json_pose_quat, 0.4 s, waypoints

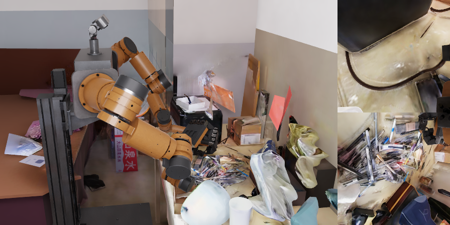R 453 -75 222, 55 38 -74, -81 4 -58, 24, tips -97 -80 142, -87 -102 145, -62 -118 142, -37 -90 42, -19 -109 33. L 545 139 23, 16 25 -96, 97 12 19, 9, tips -98 83 140, -80 91 136, -53 102 134, -37 90 42, -18 109 35. Camera 32 -1706 984, 13 93 -34, 99 -14 0
{"right": {"position": [0.453, -0.075, 0.222], "rotation": [0.350, -0.686, 0.632, -0.082], "gripper": 0.024, "thumb": [-0.097, -0.080, 0.142], "index": [-0.087, -0.102, 0.145], "middle": [-0.062, -0.118, 0.142], "ring": [-0.037, -0.090, 0.042], "little": [-0.019, -0.109, 0.033]}, "left": {"position": [0.545, 0.139, 0.023], "rotation": [0.022, -0.648, -0.747, -0.146], "gripper": 0.009, "thumb": [-0.098, 0.083, 0.140], "index": [-0.080, 0.091, 0.136], "middle": [-0.053, 0.102, 0.134], "ring": [-0.037, 0.090, 0.042], "little": [-0.018, 0.109, 0.035]}}

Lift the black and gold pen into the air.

{"right": {"gripper": 0.023, "thumb": [-0.098, -0.080, 0.142], "index": [-0.087, -0.103, 0.145], "little": [-0.019, -0.109, 0.034]}, "left": {"position": [0.544, 0.141, 0.032], "rotation": [0.025, -0.645, -0.755, -0.116], "gripper": 0.008, "middle": [-0.053, 0.103, 0.134], "ring": [-0.037, 0.091, 0.042], "little": [-0.018, 0.109, 0.036]}}
